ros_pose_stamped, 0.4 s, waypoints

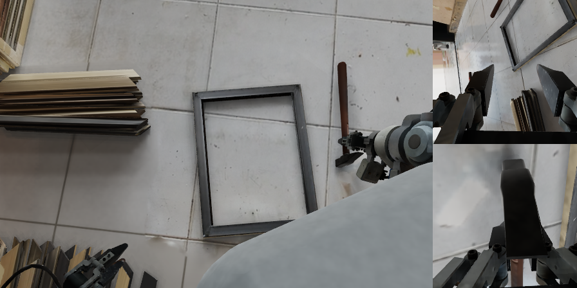R 317 -354 24, 42 18 -89, 42 83 36, 15. L 233 172 285, 35 -80 -49, -35 38 -86, 44. Camera 94 57 1204, 27 -11 -96, -39 -92 0
right_pose: {position: {x: 0.3165, y: -0.3536, z: 0.0243}, orientation: {x: 0.250, y: 0.940, z: 0.144, w: 0.183}}
right_gripper: {position: 0.0147}
left_pose: {position: {x: 0.2335, y: 0.1724, z: 0.2849}, orientation: {x: -0.246, y: 0.828, z: -0.500, w: 0.063}}
left_gripper: {position: 0.0439}

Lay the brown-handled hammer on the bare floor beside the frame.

right_pose: {position: {x: 0.3150, y: -0.3541, z: 0.0244}, orientation: {x: 0.250, y: 0.940, z: 0.145, w: 0.182}}
right_gripper: {position: 0.0417}
left_pose: {position: {x: 0.2334, y: 0.1724, z: 0.2848}, orientation: {x: -0.246, y: 0.828, z: -0.499, w: 0.062}}
left_gripper: {position: 0.0458}
